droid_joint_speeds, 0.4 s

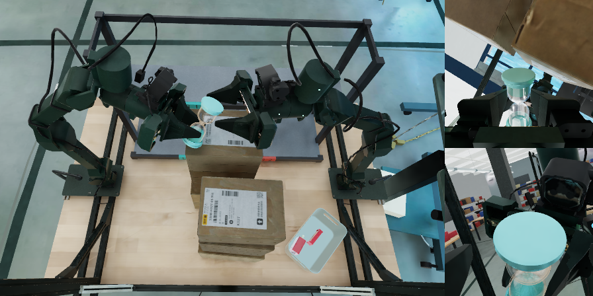R joints 3 103 128 -17 -10 18, -38 46 583, -19 97 14, 93 22 -29, 79. L joints 1 86 124 -52 18 -24, -59 84 543, -32 -92 -22, 87 -19 -46, 35. Camera -331 45 1028, 43 -2 -90, 0 -100 3

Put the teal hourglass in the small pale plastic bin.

[0.02, 0.09, 0.07, 0.06, 0.02, 0.01, 0.53, 0.00, 0.02, 0.03, -0.05, 0.00, 0.00, 0.78]
